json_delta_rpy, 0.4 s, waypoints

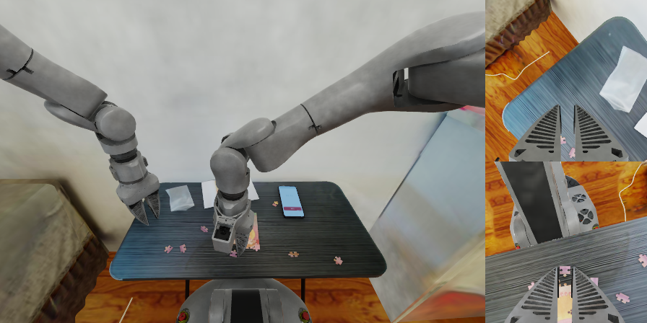R 199 39 23, 0 0 -100, 23 97 0, 24. L 286 305 59, 0 0 -100, 77 -64 0, 24. Base. Camera -112 23 576, 81 -2 -59, -1 -100 1

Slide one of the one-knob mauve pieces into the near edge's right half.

{"right": {"position": {"x": 2.6, "y": 0.4, "z": -2.9}, "rotation": {"roll": 0.0, "pitch": -0.3, "yaw": 0.0}}, "left": {"position": {"x": 0.0, "y": 0.2, "z": -0.2}}}
